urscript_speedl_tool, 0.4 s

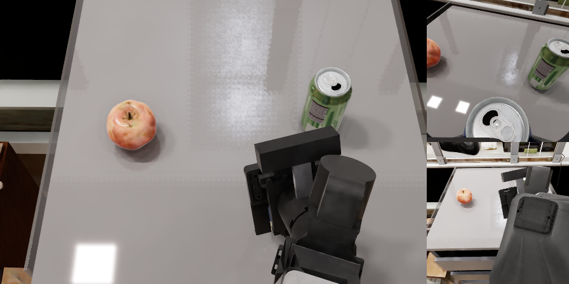R 99 672 307, -16 55 82, 97 -6 23, 63. Camera 756, 0 86 50, 100 0 0

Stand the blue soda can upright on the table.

speedl(in_tool([-0.052, -0.005, 0.011, -0.06, 0.13, 0.14]), a=5)
rq_move(57)
